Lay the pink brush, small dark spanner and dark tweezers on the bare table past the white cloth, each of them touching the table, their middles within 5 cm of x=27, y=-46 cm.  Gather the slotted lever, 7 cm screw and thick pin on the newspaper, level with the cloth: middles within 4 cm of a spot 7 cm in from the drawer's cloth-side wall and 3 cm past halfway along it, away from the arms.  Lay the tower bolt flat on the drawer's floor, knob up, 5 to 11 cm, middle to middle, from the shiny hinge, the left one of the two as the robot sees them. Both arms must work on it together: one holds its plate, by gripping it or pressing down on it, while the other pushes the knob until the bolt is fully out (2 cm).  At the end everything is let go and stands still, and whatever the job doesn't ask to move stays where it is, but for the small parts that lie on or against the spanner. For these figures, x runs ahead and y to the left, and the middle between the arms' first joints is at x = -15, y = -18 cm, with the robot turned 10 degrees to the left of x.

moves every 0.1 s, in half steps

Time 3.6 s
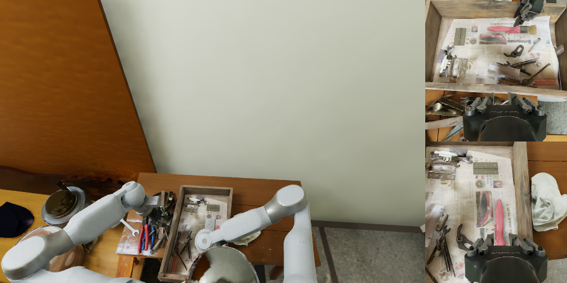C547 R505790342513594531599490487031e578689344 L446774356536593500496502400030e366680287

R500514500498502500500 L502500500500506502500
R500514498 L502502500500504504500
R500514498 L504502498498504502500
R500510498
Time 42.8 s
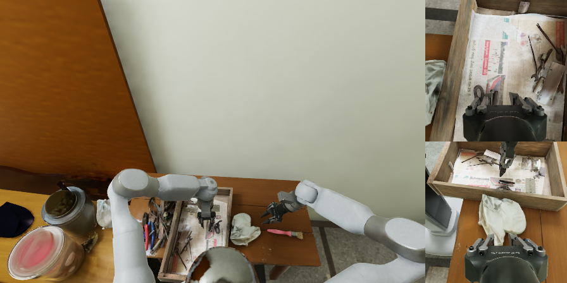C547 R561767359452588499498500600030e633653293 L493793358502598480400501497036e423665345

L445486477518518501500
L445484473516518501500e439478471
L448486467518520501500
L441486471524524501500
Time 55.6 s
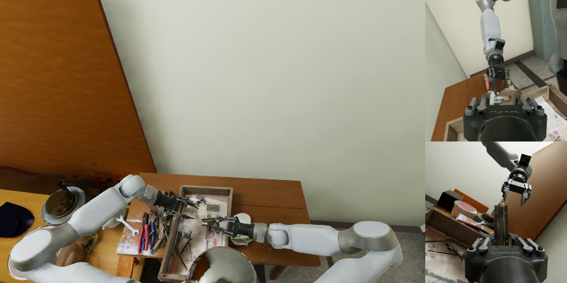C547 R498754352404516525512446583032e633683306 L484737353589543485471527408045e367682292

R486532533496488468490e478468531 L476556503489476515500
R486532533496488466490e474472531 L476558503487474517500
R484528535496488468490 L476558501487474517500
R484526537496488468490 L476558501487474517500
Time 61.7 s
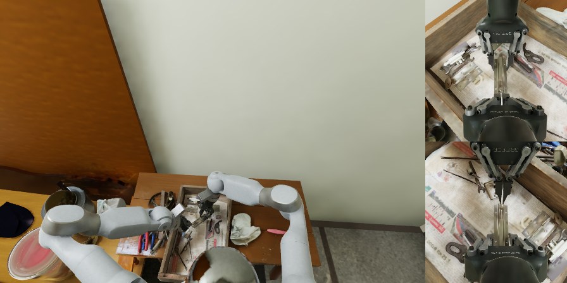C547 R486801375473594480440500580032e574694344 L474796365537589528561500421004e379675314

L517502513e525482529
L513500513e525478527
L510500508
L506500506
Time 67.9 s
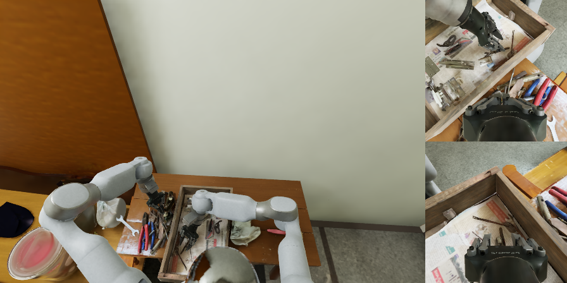C547 R464795334467585459423501564042e573711341 L439773367525593473426500432004e390653318

hold
hold
R494510492500498500471
R489516485500498500471
R487518481500498500480
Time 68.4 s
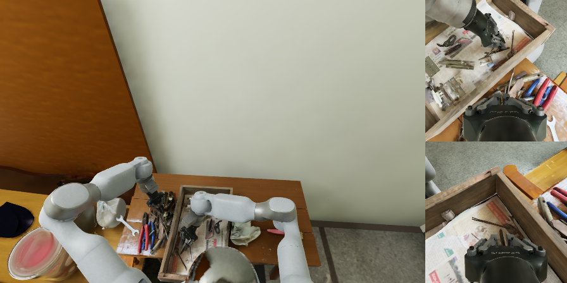C547 R463796332467585459423501564018e572712341 L439773367525593473427500432004e389653318

R491514486500498500495
R494514492
R498514496e500520494
R498514498e502522492
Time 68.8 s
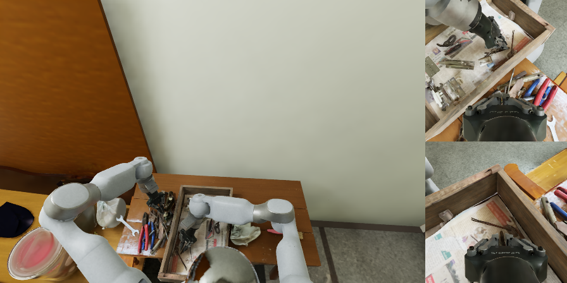C547 R462799331468585459422500563014e571714340 L439773367525593473427500432004e389653318

R496510496
R498512500
R498510498
R498506498
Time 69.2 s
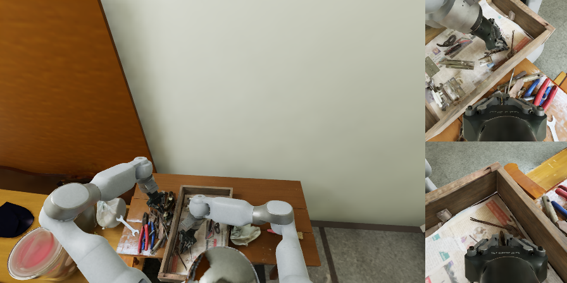C547 R462801331467585459423501563014e571717339 L439773367525593473427500432004e389653318

hold
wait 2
R500504500
R500504500
hold
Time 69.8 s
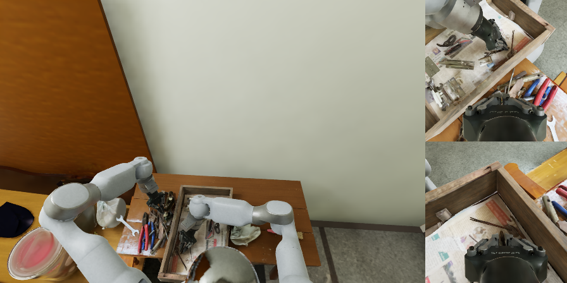C547 R462802330467585459422501563014e570717339 L439773367525593473427500432004e389653318

hold
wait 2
R500502498500502500487
R500502498500502500487
R504502498500500500493
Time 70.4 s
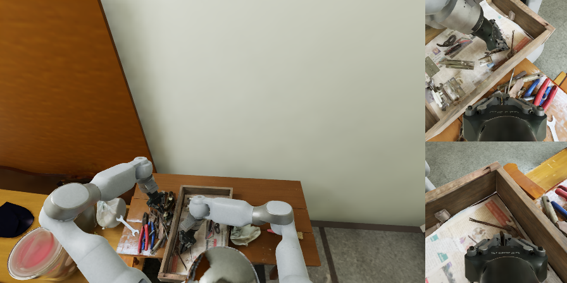C547 R461802330467585459423500563008e570717339 L439773367525593473427500432004e389653318

R504502500500500500493
R502502500500500500493
hold
R502498502509500512493
R500494504519500523493
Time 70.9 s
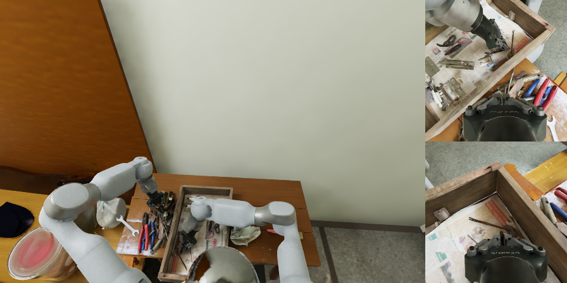C547 R461802331462585463423493563008e575718338 L439773367525593473427500432004e389653318

R502490504523500527493
R500486502523500529493
R498484500523500529493e570528465
R496482496521500529493e566530461
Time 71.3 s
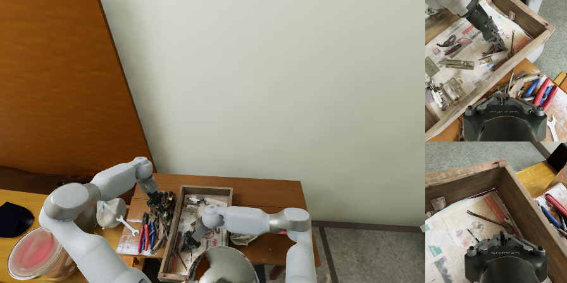C547 R462801333448582477426470560008e587721334 L439773367525593473427500432004e389653318

R492480496520500531493
R496482502523498529493
R498486500521498529493
R498486502521500529493
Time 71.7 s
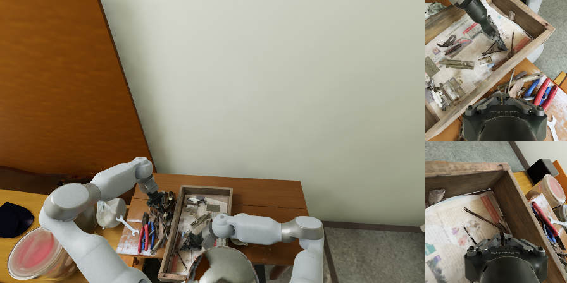C547 R461798334431572489435445552008e599724326 L439773367525593473427500432004e389653318

R500492498511500517493
R500494494
R496492500
R496492502
R496492502
R496492502
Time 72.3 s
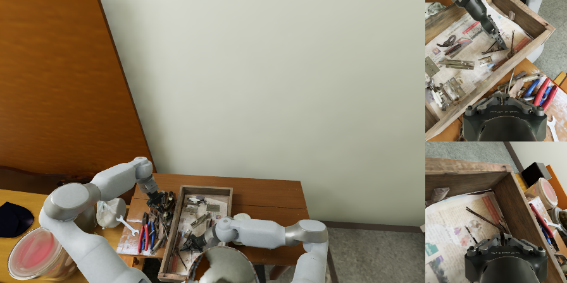C547 R461798333426567492439439550008e602726323 L439773367525593473427500432004e389653318

R498494502
R498496502
R498498502
R500498502
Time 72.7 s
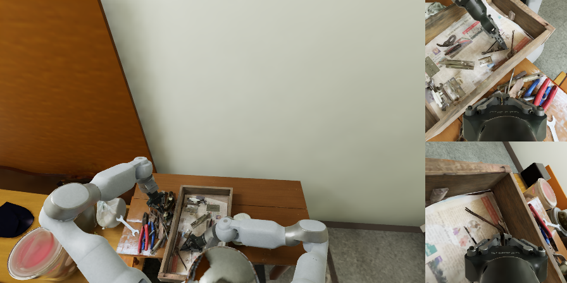C547 R461798333426567492439438550008e603725323 L439773367525593473427500432004e389653318

R508470502496508498493 L504502490502502500510
R518442503490514498493 L509502480502502500510
R512452503494508500493 L509502484500502500508
R524460503494510498493 L509502486
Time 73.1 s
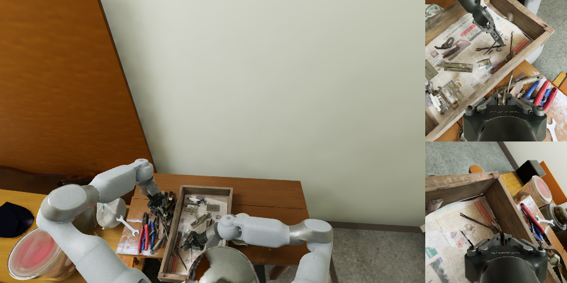C547 R463790334426567494442441556008e605723323 L440773365525593473426501433013e388653317

R540456502490516496493 L509502486502500502500
R546440506490520496493 L509502482e487508487
R526464503494512498493e525498481 L507502488e486510491
R534476502494510498493e529502473 L509502486500502500500
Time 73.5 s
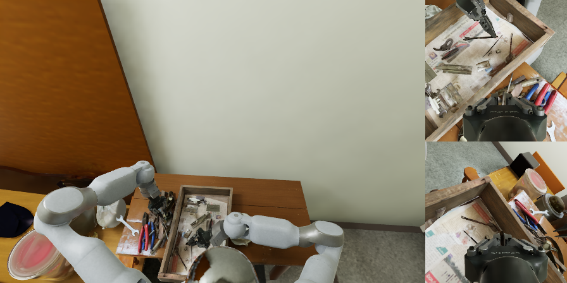C547 R471781335428569498448447567008e613720319 L441773362524594474426500433013e386654315

R556480503488516495493 L511504481502504500500
R570474509488518495493 L515502477
R542484504494510498493 L509502482
R544494506496510498493 L509502482502502502500
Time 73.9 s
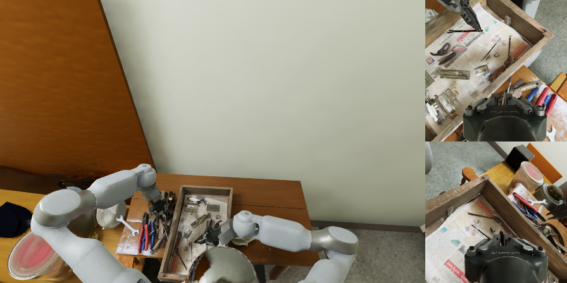C547 R481777336429570501453452575008e621717312 L443774359523594475425501434013e385654314

R562498505492514496493 L511502481
R578500510490516496493 L517502473502502502500
R546500502492510498493e528500463 L509502482
R546502502492510498493e526502461 L511502481
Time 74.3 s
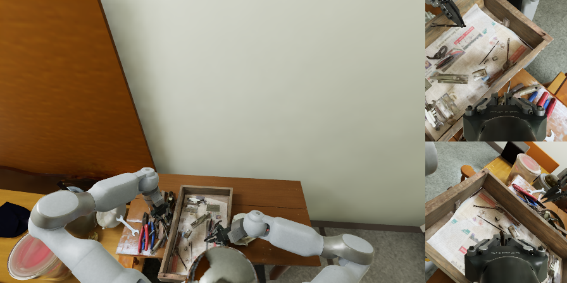C547 R492776338431572503459457580008e628715305 L445774355521595476424500435013e385653312

R560502503490514496493 L511504479502502500500
R576502510490516496493 L513504473504504502500
R546502504494510498493 L509502482
R548502504494510496493 L511502481
